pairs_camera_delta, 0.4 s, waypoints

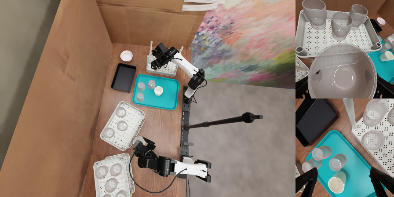R 69 -269 1186, -38 16 91, 76 -51 40, 82. L -45 274 907, -49 -39 78, 61 -79 0, 70. Camera 1310, 0 -27 -96

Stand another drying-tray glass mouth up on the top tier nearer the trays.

R: position x=+22 y=-39 z=+51 rotation rx=+1.7 ry=+12.5 rz=-6.1 grip=-1 | L: position x=-7 y=+21 z=-14 rotation rx=-4.5 ry=-8.2 rz=+4.4 grip=-18
